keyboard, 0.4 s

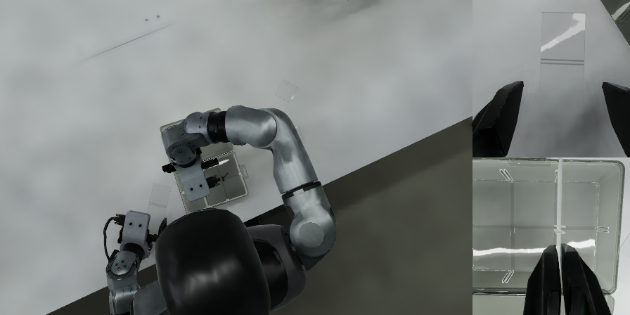R -88 796 38, 13 92 -38, -95 0 -32, 2. L -204 820 -60, 14 79 60, 98 -1 -21, 64. Camera 864, 1 99 11, 100 -1 0

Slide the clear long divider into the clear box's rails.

R> f3 x2
